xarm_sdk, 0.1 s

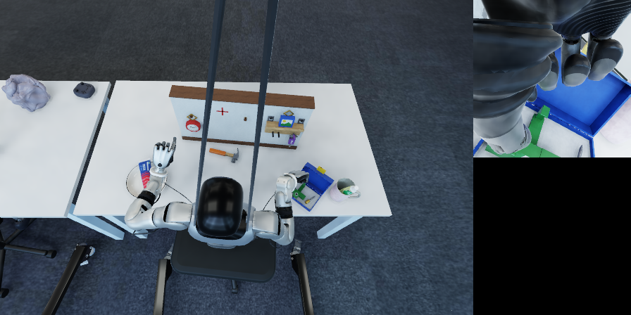R 240 -292 68, -6 -2 -100, 90 -44 -4, 32, tips -39 71 131, -38 116 129, -32 75 77, -47 78 73, -57 81 60. L 311 236 219, 93 -34 -17, 10 -22 97, 35, tips 12 74 133, 10 121 131, 14 81 76, 29 84 75, 42 84 66. Camera -196 -47 1057, 48 3 -88, 9 -100 2
right.set_servo_cartesian([239.9, -292.0, 68.3, -177.6, 2.5, 63.9])
right.set_gripper_position(326)
right.move_thumb(-39.2, 70.6, 130.7)
right.move_index(-37.8, 116.2, 129.4)
right.move_middle(-32.5, 75.1, 77.3)
right.move_ring(-47.2, 78.0, 73.1)
right.move_little(-57.0, 80.8, 60.0)
left.set_servo_cartesian([310.7, 236.4, 219.0, 100.0, -9.8, 68.3])
left.set_gripper_position(347)
left.move_thumb(12.4, 73.5, 132.6)
left.move_index(10.3, 121.4, 130.9)
left.move_middle(13.9, 81.5, 76.4)
left.move_ring(29.1, 83.9, 74.8)
left.move_little(42.4, 84.5, 66.2)

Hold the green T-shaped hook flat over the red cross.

right.set_servo_cartesian([242.0, -288.2, 59.3, -179.7, 1.3, 61.3])
right.set_gripper_position(302)
right.move_index(-37.8, 116.3, 129.4)
right.move_little(-57.0, 80.8, 59.9)
left.set_servo_cartesian([310.8, 236.6, 219.1, 100.0, -9.7, 68.3])
left.set_gripper_position(359)
left.move_thumb(12.4, 73.6, 132.6)
left.move_index(10.5, 120.5, 130.8)
